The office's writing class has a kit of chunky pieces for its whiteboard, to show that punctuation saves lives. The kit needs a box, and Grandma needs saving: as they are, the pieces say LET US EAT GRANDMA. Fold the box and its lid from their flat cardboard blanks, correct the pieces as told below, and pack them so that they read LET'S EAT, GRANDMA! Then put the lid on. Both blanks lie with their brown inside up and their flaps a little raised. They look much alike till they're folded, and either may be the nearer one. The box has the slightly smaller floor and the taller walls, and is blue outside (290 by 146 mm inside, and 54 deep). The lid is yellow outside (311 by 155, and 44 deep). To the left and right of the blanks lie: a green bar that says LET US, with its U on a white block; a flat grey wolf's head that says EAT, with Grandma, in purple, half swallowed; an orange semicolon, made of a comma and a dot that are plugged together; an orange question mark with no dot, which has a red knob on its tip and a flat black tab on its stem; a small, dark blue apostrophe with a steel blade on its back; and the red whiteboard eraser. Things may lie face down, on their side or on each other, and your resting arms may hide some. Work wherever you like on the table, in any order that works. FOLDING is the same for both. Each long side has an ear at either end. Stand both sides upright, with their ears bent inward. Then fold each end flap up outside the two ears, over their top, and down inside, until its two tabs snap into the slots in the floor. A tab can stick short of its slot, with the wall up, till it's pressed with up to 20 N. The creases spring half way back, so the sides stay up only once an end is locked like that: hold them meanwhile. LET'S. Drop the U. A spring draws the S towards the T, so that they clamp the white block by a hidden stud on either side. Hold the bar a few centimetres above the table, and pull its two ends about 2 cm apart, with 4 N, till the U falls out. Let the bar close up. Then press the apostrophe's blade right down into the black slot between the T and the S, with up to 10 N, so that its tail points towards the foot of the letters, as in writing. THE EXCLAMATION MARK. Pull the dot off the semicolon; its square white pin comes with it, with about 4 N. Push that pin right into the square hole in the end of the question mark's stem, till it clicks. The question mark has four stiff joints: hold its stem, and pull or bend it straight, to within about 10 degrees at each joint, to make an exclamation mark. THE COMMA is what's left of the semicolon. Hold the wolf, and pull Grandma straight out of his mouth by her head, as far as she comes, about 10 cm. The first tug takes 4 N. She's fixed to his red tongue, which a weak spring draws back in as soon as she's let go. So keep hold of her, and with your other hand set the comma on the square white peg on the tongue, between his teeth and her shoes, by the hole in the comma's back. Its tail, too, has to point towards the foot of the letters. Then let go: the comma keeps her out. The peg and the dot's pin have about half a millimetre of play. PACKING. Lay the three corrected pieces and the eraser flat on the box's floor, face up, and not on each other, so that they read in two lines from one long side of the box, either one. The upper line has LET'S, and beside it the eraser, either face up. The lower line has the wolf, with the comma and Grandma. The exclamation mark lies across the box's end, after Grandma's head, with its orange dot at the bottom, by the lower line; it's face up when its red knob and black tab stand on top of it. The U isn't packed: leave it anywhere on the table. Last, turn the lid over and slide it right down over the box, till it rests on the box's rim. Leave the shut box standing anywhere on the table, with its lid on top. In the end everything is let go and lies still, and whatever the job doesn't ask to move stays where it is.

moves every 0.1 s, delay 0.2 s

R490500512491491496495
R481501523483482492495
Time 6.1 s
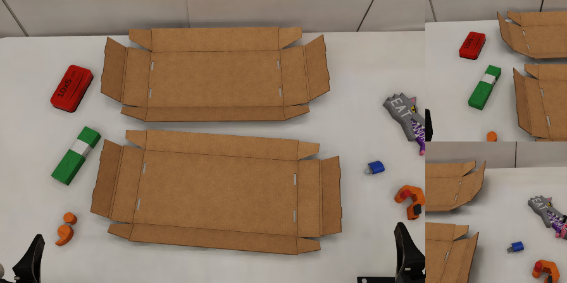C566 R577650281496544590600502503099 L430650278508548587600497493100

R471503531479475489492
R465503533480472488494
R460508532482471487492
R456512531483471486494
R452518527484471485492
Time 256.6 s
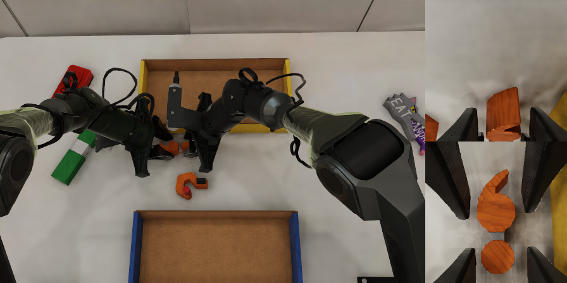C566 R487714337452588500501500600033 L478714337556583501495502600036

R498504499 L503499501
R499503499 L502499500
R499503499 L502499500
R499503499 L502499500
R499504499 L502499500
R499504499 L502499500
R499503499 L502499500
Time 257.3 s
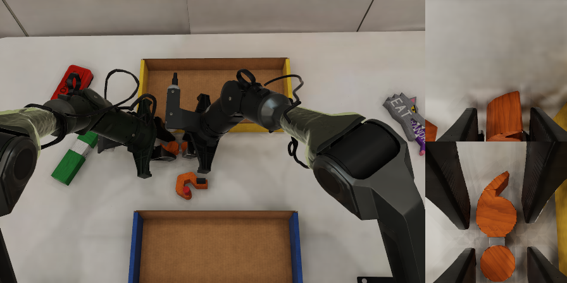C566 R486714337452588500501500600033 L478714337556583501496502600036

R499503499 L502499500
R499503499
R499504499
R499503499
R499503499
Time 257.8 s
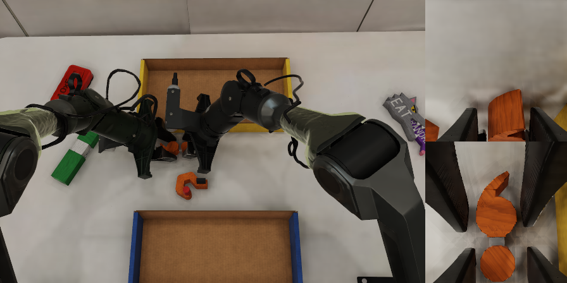C566 R486714337452588500501500600033 L478714337556583501497501600036

R499502499
R500503499
R500502499
R500502499
R500503499500499499467 L500499501500500500464
R500503499500499499467 L500499501500500500464
R500502499500499500482 L500499501500500500478
R500503499500500499482 L500500500500500500478
R500503499500499499482 L500500500500500500478
R500502499
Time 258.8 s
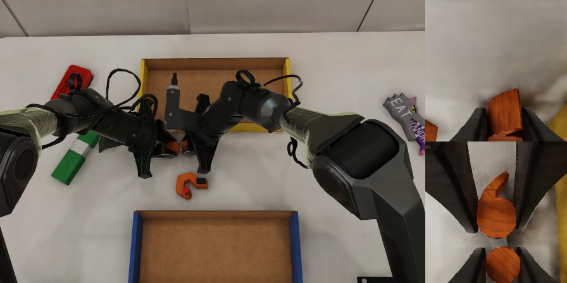C566 R486714337452588500500500600019 L478714337556583501497501600023

R500502499
R500503499
R500503499
R500502499
R500502499
R500503499
R500503499
R500502498
R500502498
R500503499
R500503499
R500502498
R507502499 L493499500
R515502499 L486499499
R514502499 L487499499
R518502498 L483500499
R523503500 L479501500
R526504501 L476502501
R525506502499499497490 L477504501500498502490
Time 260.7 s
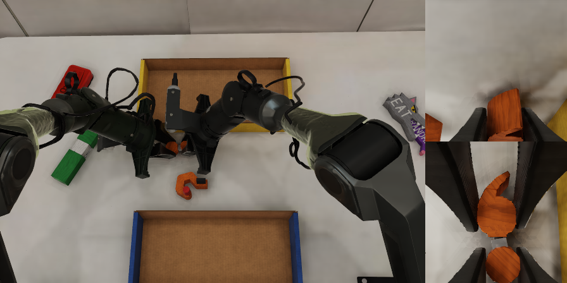C566 R486712336450586501501500600019 L478713336559581499500501600023

R528508503500499496490 L475506501500497503490
R531509503500499496490 L472507501500497504490
R534509503500499495490 L469508502500497504490
R536510505500499495490 L467509503501497505490
R539512506500498494490 L464511503501497506490
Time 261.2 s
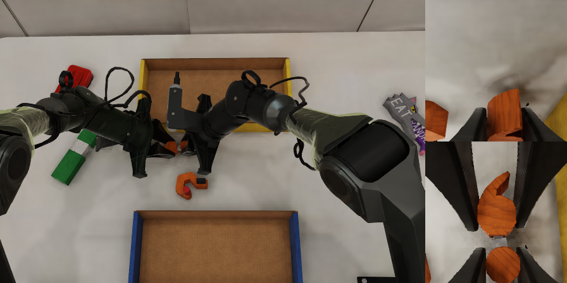C566 R486711335448585501502500600019 L478711335562579497501503600023

R538513507500498494490 L465512504501496506490
R537513507500498494490 L465513503501496507490
R538513507500498493490 L466514503501496507490
R538514507500498493490 L466514503501496507490
R538514507500499493490 L466514504501497507490
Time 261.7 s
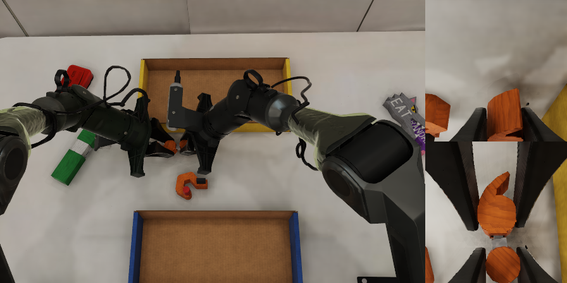C566 R485710336446584501502500600019 L478710336562578497501502600023

R538514507500498493490 L466514504501496507490
R538514507500498493490 L466514504501496507490
R538514507500499493490 L466515503501496507490
R538515507500499493490 L466515503501496507490
R538515507500498493490 L466515504501496507490
R537514508500498493490 L466515504501496508490
R537514508500499493490 L466515504501496508490
R538515507500499493490 L466515504501496508490
R538516507500499493490 L466515504501496508490
R537514508500499493490 L466515504501496508490
R500500500500500500490 L500500500500500500490
hold
R505503500 L497501500
R506503499 L496502501
R504503499 L496502501
R502501500500500500490 L496502501
R500500500 L496502501
L496502501
L496502501
L496502501
L497502501
L497502501
L496502501
L497502501
L497502501
L496502501
L497502501
L497501501
L496502501
L497502501
L497502501
L497501501
L499500500
L500500500500500500490
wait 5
R510503501500500499490 L491503500500499502490
R519506502500499497490 L483506501500498503490
R527509503500499496490 L476508502500497504490
R534511504500499495490 L470510503500497505490
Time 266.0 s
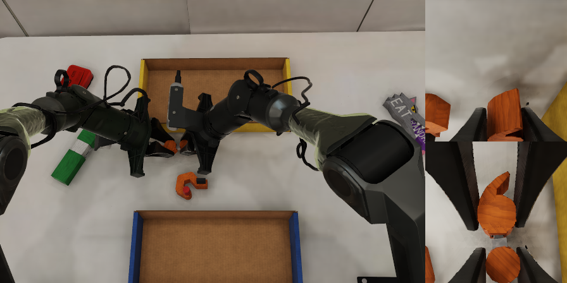C566 R486710335446584501502500600019 L478710335563578497502502600023

R533511505500499494490 L469511503501497505490
R538513507500499493490 L464513504501496507490
R543515509500499493490 L460515505501495508490
R546517509499499492490 L458517506501494508490
R548518510500499492490 L456518506501494509490
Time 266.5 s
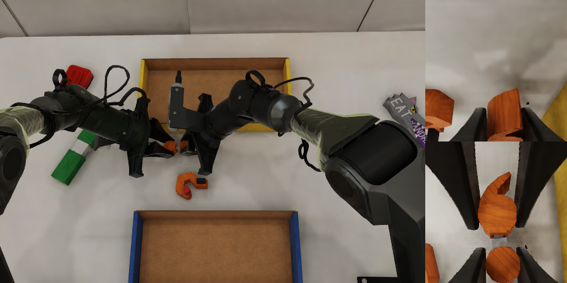C566 R486708335445584501502500600019 L478709335564577496503502600023

R548518510499499492490 L455518507501494509490
R545519511500500492490 L459519508501493509490
R541519511500500492490 L462519508502493509490
R539519512500500492490 L464519509502493510490
R536519512500501492490 L467520509502493510490
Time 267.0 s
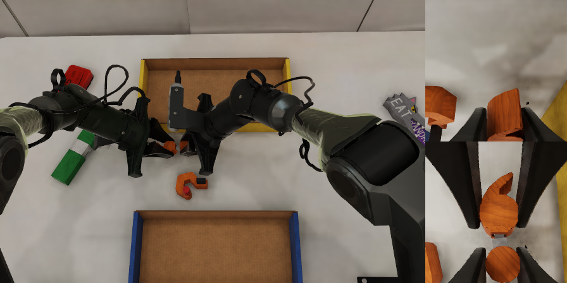C566 R486708334445584500500500600019 L478708335564576496504502600023

R536520511499501492490 L467519509502493510490
R537521510499501491490 L466519509501493509490
R536520510499501492490 L465519508501493509490
R536520510499501492490 L465519507501493509490
R536520510499501492490 L465519507500493509490
R536520510499501492490 L465518508501493509490
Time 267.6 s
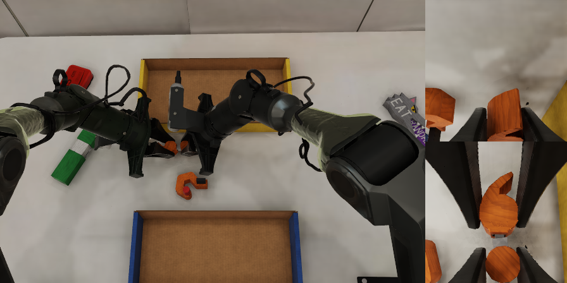C566 R486708334446584500500500600019 L478709335564577496504502600023

R536520510499501492490 L465518507501493509490
R536520509499500493490 L465519507501494509490
R536520510499501493490 L465518507501494509490
R537520509499500493490 L465518507501494509490
R537520509499501493490 L465519507501494509490
R536519510499501493490 L465519507501493509490
R536519510499501493490 L465519507501494509490
R537520509499501493490 L465519507501494509490
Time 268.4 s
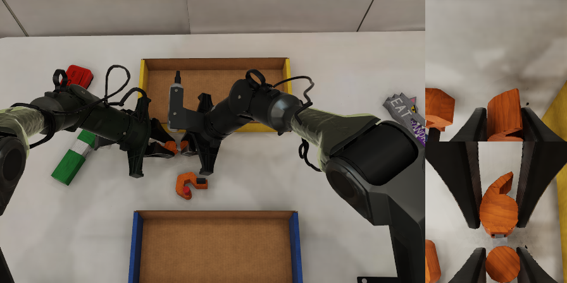C566 R486708335446584500500499600019 L478709335564577496504502600023

R500500500500500500490 L500500500500500500490
hold
R504502501 L497502500
R504503501 L496502501
R503502501 L496502501
R501501500 L496502501
R500500500 L496503501
L496502501
L497502501
L497502501
L497502501
L497502501
L497502500
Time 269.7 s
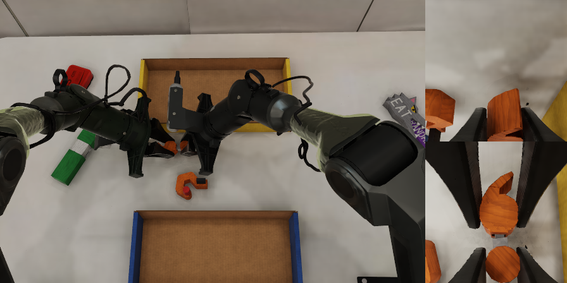C566 R486708335447585501500499600019 L478709335563577496504501600023

L497502500
L497502500
L497502500
L497502500
L497502500
L498502500
L498502500
L498502500
L498502500
L498501500
hold
L499500500
L500500500
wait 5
R511504502 L490504501500499502490
R522508504499500498490 L480507502501498503490
